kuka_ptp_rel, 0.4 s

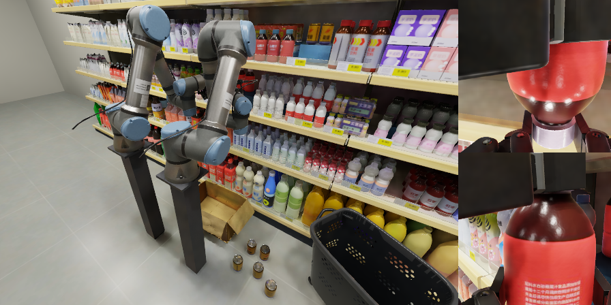R joints -79 -126 -130 77 131 -1, 524 -57 963, 62 79 0, 79 -62 0, 66. L joints -101 -114 -136 73 85 179, 524 -61 1045, 96 -27 7, 27 96 0, 33. Camera -455 -775 1298, 69 49 -54, 58 -81 0

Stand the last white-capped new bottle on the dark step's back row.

R: GRIP(87.2)
L: GRIP(0.0)
